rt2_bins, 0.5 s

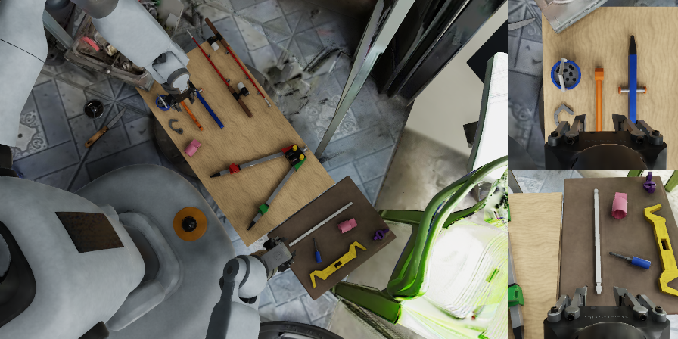R 388 -216 199, 50 -3 -87, -4 -100 1, 38. L 379 319 207, 0 1 -100, 100 1 0, 39. Camera 279 -181 1424, 13 17 -98, 81 -58 0

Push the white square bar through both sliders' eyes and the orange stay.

0 133 128 120 127 129 129 200 129 128 118 128 128 128 189
